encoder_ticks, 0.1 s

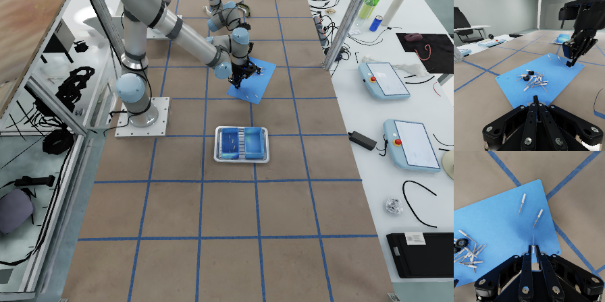R joints 98 -72 118 -137 -90 49, 486 -171 21, 0 0 -100, -67 -75 0, 13. L joints -90 -130 -125 17 41 50, 553 42 22, 35 -75 -56, -90 -43 0, 0. Camera 419 -1112 993, 0 48 -88, 100 -1 0
3160,1234,3389,485,1025,2609,13,1024,571,622,2245,2519,2613,0

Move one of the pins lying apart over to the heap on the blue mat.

3158,1239,3391,478,1025,2608,13,1024,564,622,2253,2519,2613,0
